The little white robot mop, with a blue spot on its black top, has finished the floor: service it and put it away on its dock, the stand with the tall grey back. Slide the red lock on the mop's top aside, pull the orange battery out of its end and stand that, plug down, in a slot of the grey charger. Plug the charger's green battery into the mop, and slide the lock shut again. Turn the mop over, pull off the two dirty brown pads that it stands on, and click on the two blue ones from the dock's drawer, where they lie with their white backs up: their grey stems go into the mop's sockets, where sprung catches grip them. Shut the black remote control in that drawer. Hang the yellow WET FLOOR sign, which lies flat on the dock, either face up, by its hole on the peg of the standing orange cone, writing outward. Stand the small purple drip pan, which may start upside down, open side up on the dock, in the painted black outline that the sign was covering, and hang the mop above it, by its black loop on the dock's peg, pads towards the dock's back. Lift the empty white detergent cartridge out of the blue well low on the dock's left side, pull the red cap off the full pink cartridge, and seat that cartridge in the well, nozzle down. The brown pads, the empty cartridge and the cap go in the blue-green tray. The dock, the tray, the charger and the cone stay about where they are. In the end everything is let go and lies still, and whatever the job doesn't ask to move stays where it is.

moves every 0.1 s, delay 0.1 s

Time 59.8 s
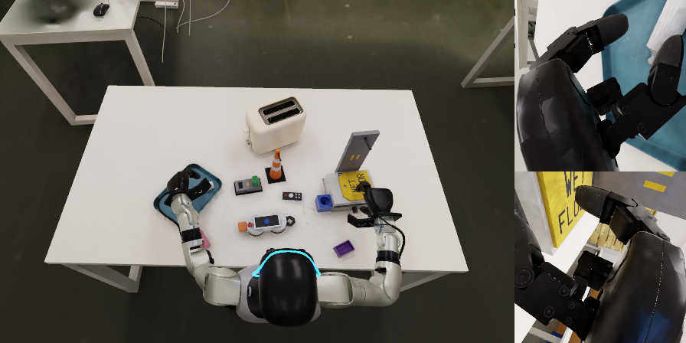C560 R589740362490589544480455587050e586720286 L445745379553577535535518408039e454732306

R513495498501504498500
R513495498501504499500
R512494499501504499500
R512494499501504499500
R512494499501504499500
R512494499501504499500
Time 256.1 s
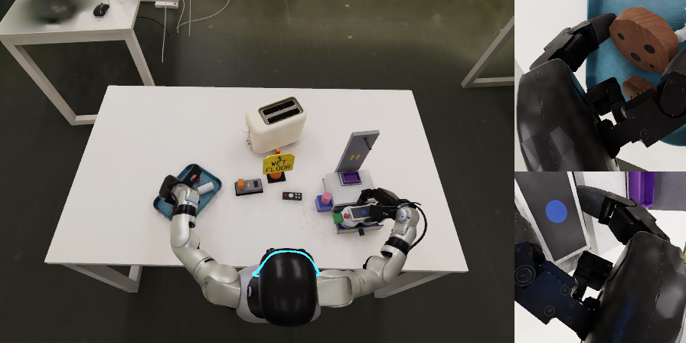C560 R589738350450585482474506596045e586716297 L432754378539588527576486436064e447711317

R500508501
R500505500
R499505499
R499507500
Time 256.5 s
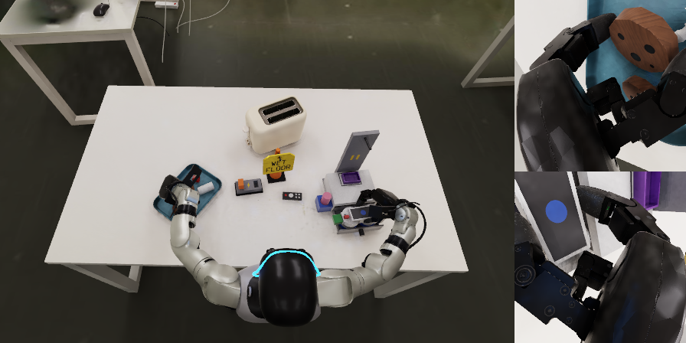C560 R589740350451585481473506596045e585715299 L432754378539588527576486436064e447711317

R499508500
R499510499
R499508499
R499508499
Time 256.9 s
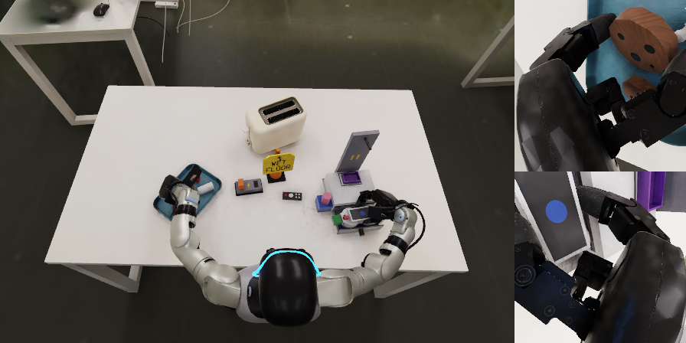C560 R589742350451585481473506596045e585716299 L432754378539588527576486436064e447711317

R500509498
R500509498
R499510497
R499512496
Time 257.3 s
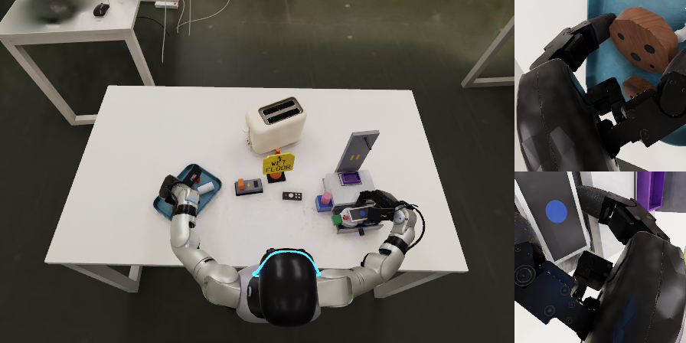C560 R589742350451585483473504596045e585716300 L432754378539588527576486436064e447711317

R499513496497500500490
R500514495497500500490
R501514495497500500490
R500512496
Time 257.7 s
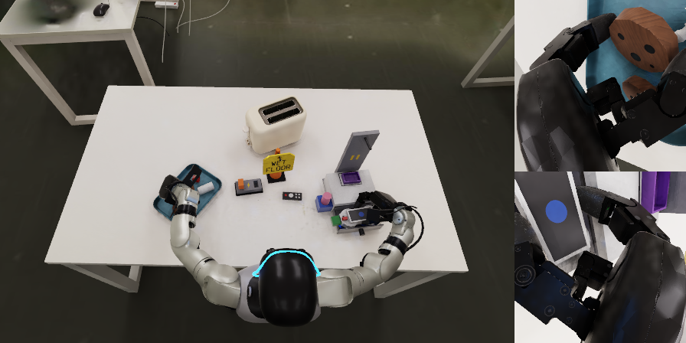C560 R589745350450585483472504596045e584716300 L432754378539588527576486436064e447711317

R500512497
R500510498
R500508498
R499508497497500499490
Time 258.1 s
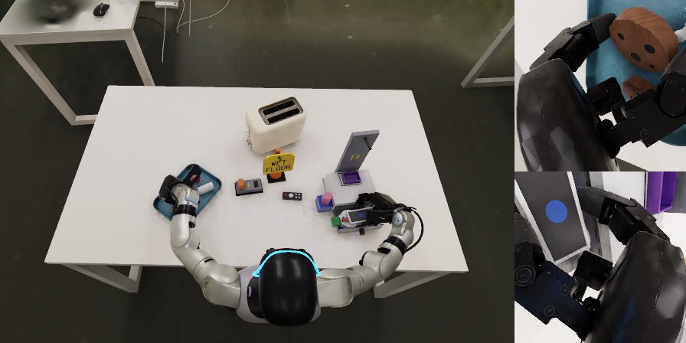C560 R589746350451585483472503596045e584716301 L432754378539588527576486436064e447711317

R499508497497500499490
R499508497497500499490
R499508497496500500490
R499508497496500500490
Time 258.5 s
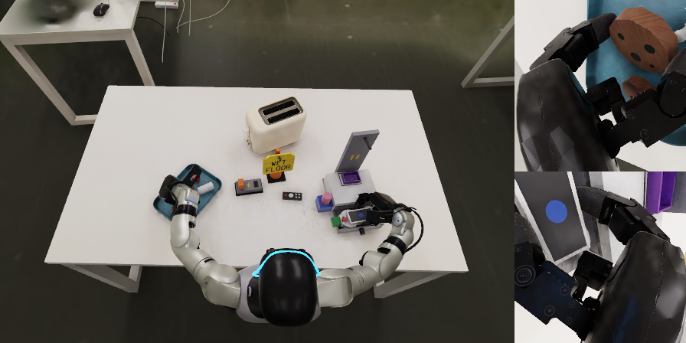C560 R589746350451586483472503596045e584716301 L432754378539588527576486436064e447711317

R499508496496500500490
R499508496497500500490
R499508496497500500490
R499504496497500500490
R499501496496500500490
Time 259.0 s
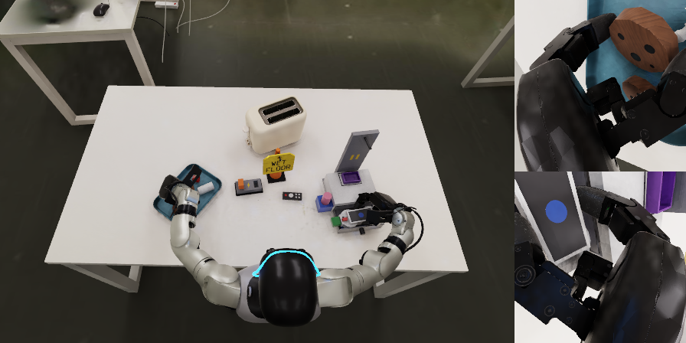C560 R589746350451585483472503596045e584716301 L432754378539588527576486436064e447711317

R499493495496500500490
R499486495
R499479496
R500476497
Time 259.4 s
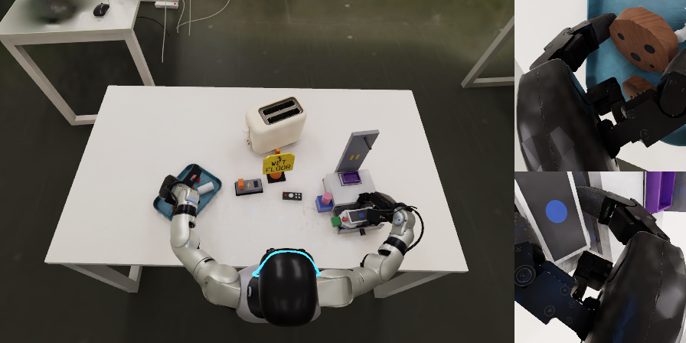C560 R589744349450585481473505596045e584716299 L432754378539588527576486436064e447711317

R500480497
R500485497
R501492498
R501497498
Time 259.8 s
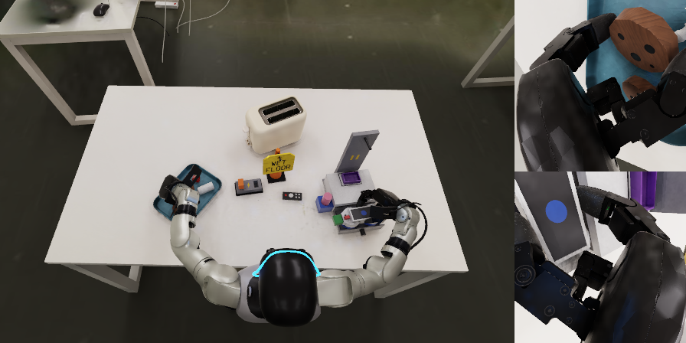C560 R589737349451585480472506596045e586715297 L432754378539588527576486436064e447711317

R501499498
R501499498
R501499498
R501499498
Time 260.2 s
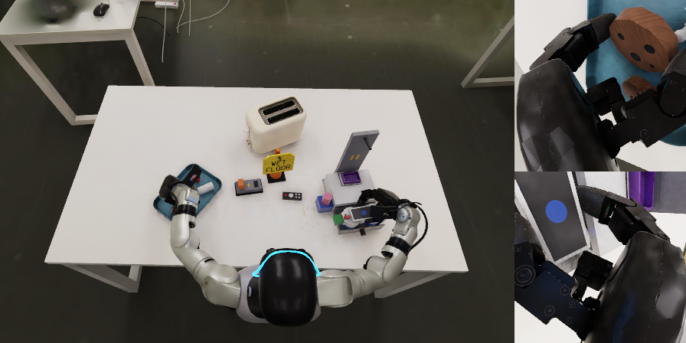C560 R589737349450585480472506596045e586715297 L432754378539588527576486436064e447711317

R501500499
hold
hold
hold
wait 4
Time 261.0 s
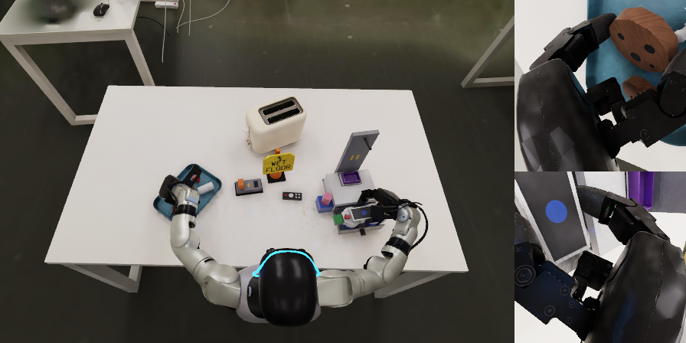C560 R589737349450585481472506596045e586715297 L432754378539588527576486436064e447711317

hold
L500500500500501500520
L500500500500501500520
R501497499 L499496500500500500517
R501494499 L499493499500500500511
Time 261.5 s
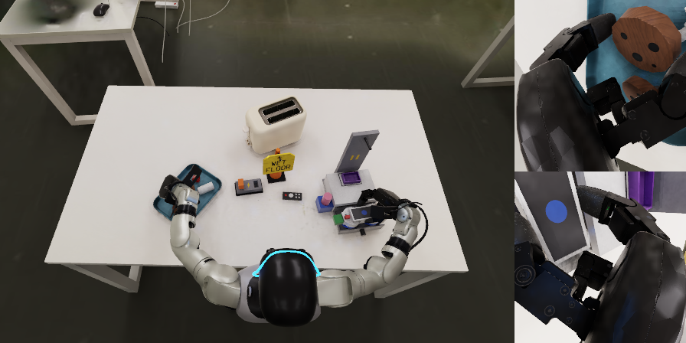C560 R589737349451585481472506596045e586715297 L432754378539588527575486436069e447711317

R501487500501500499490 L498485498500500500508
R500481501503500498490 L499480498501501499506
R500475505508500496490 L501475499503503498505
R500474506510499494490 L505475500506506497505
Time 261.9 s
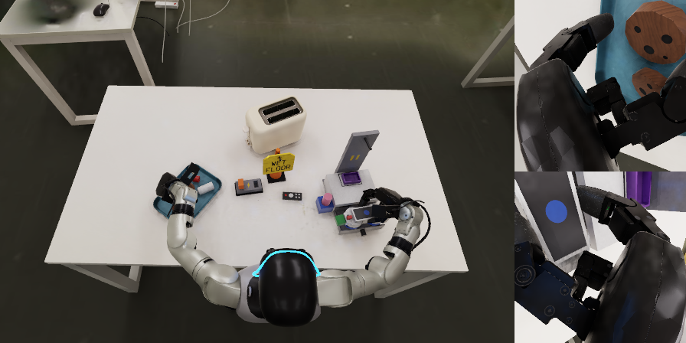C560 R590733348454586479472508596045e587714296 L431749377539588527575487435074e445709316

R501476508513498491490 L508481501508507496500
R502479509516498488490 L509487502509508496500
R503481509518497485490 L507495503508507497500
R503482509518497485490 L505499503507505497500
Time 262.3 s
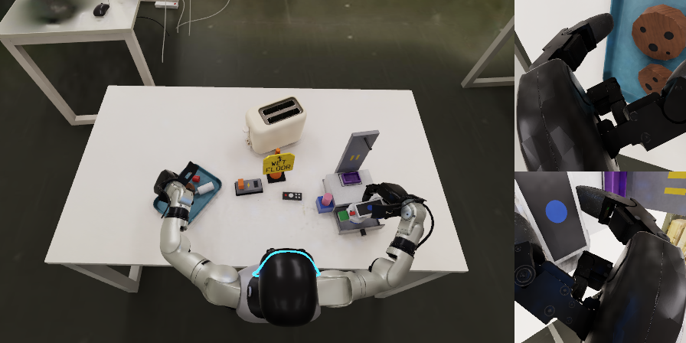C560 R591726349466593489470500595045e588712294 L432743377543585531570491429075e441707312

R503480510519496485490 L504500502505503498500
R504480510519496485490 L502499501503501498500
R504480509519496484490 L501498501
R504481509519497484490
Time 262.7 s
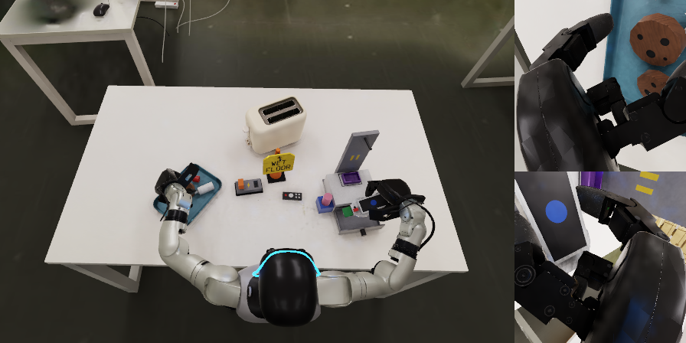C560 R592721351485599506464488593045e589711292 L433743378545583534567493426075e440708311

R504480509519497484490
R504479509519497484490
R504479509519496485490
R504480509519496485490
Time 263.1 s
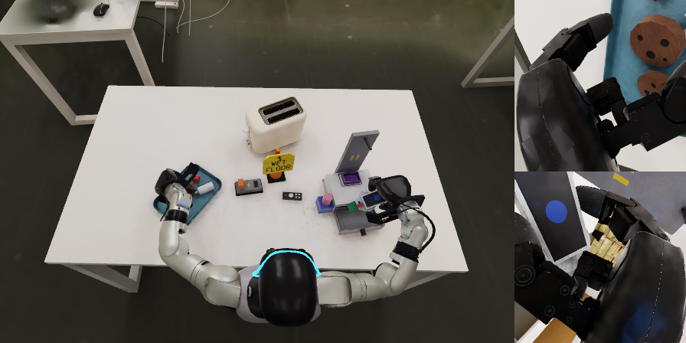C560 R594716354504597524457480588045e589711290 L433743378546582534567493426075e440708311

R502482509518494485490
R499484509517492486490
R494487509515488487490
R490489510514486488490
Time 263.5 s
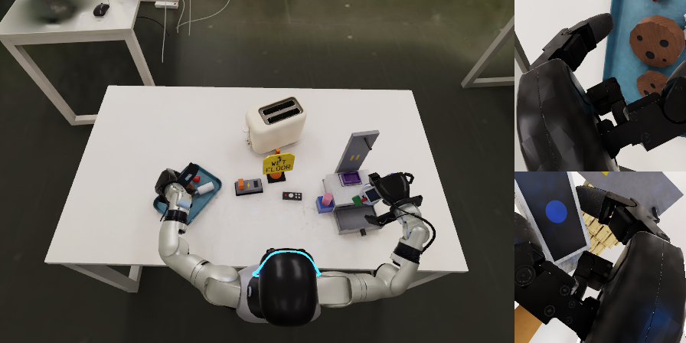C560 R594712356519589542445474580045e589710290 L433743378546582534567493426075e440709311

R487492510512484489490
R485496510510483490490
R484496510509482490490
R485497511509482490490
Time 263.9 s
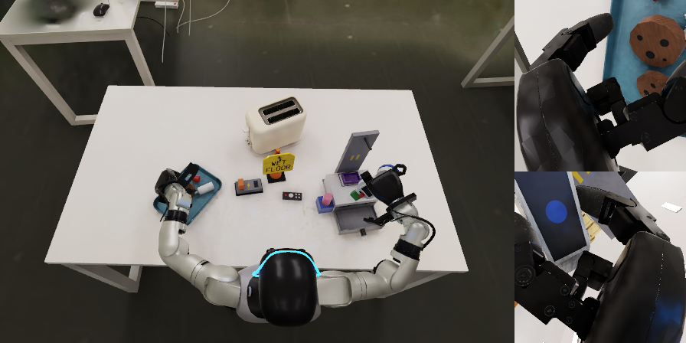C560 R590710359522580557428474564045e589709292 L433743378546582534567493426075e440709311

R485499510509481490490
R485499510509482490490
R490500506506488494490
R490497506506489495490
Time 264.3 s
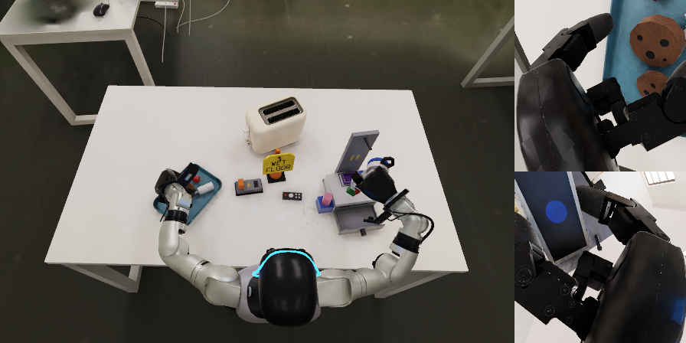C560 R585710362519571568413480545045e589707296 L433743378546582534567493426075e440709311

R490497507506489495490
R489494508507489495490
R493497505505493497490
R493497505504493498490
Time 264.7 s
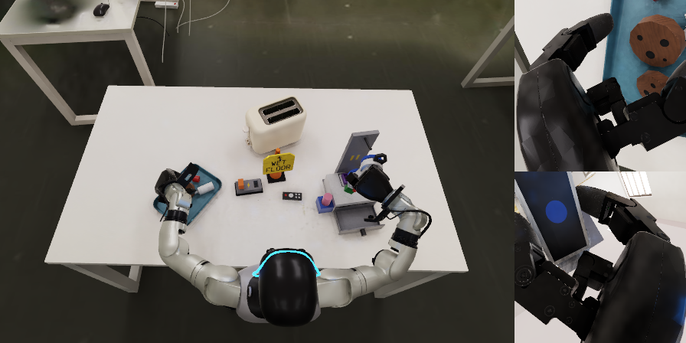C560 R583710364516567573407486534045e588705298 L433743378546582534567493426075e440709311

R492495505505492497490
R491495506506491497490
R492496505506492497490
R492495506506493498490
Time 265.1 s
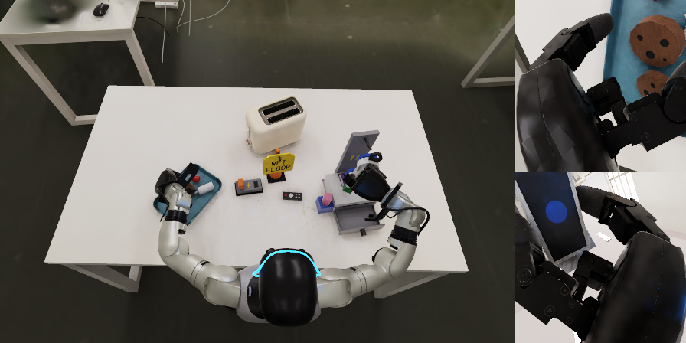C560 R581710365513564575404490525045e588704299 L433743378546582534567493426075e440709311

R494494505505495499490
R496494503504497501490
R497494503504499502490
R497494503504499502490
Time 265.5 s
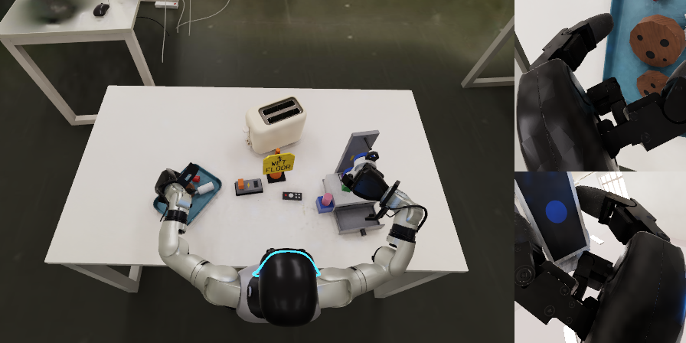C560 R580711366512563577403493521045e588704300 L433743378546582534567493426075e440709311

R497494503504499502490
R497493502503498503490
R497494502503498503490
R497495502503499502490
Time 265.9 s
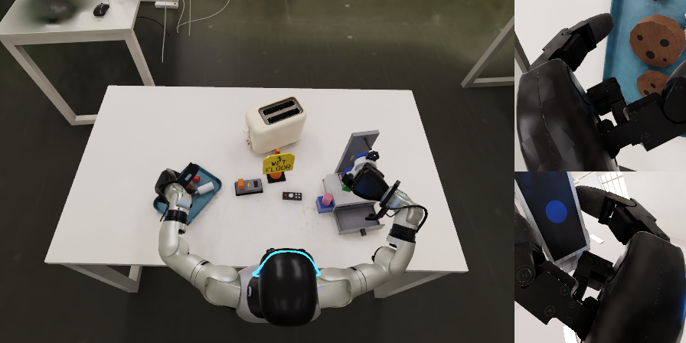C560 R580710366512562577403493521045e588704300 L433743378546582534567493426075e440709311

R497495502503499502490
R496494502503499502490
R496493502504498503490
R496493502504498503490
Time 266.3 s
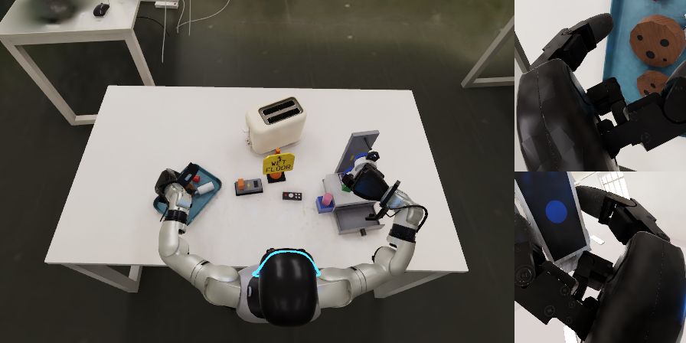C560 R580711366513563577403493522045e588704300 L433743378546582534567493426075e440709311

R496493502504498503490
R497493502504499502490
R497493502504499502490
R497493503504499502490
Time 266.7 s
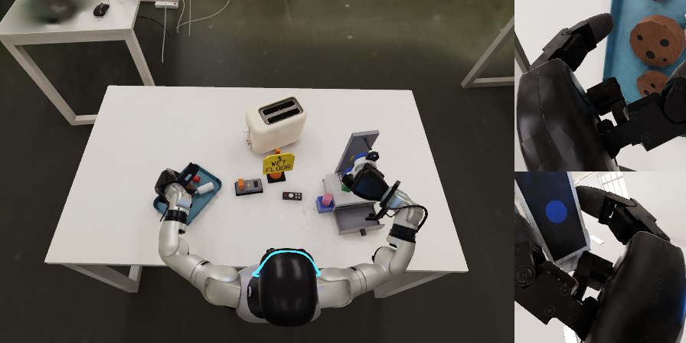C560 R580711366512563577403493521045e588704300 L433743378546582534567493426075e440709311

R497492503504499503490
R497492503504499503490
R497492503504499503490
R496492503504499503490
R496492502504499503490
R497494502503499502490
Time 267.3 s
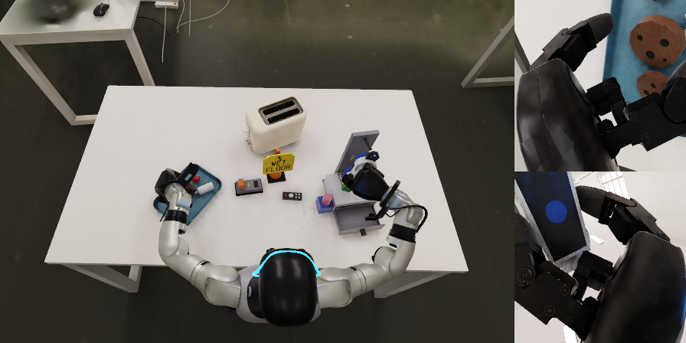C560 R580710366512562577403493521045e588704300 L433743378546582534567493426075e440709311

R497494502503499502490
R497496502503499502490
R497496502502499502490
R497496502503499502490
R497496501502499502490
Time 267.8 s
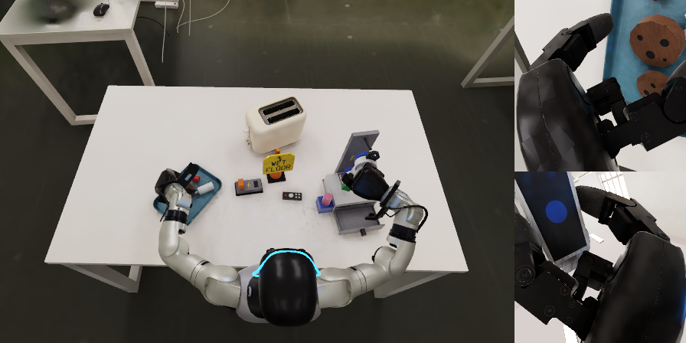C560 R580710366512562578403492521045e588704300 L433743378546582534567493426075e440709311

R497497501502499502490
R497496501502498502490
R497496501502498502490
R497496501502499501490
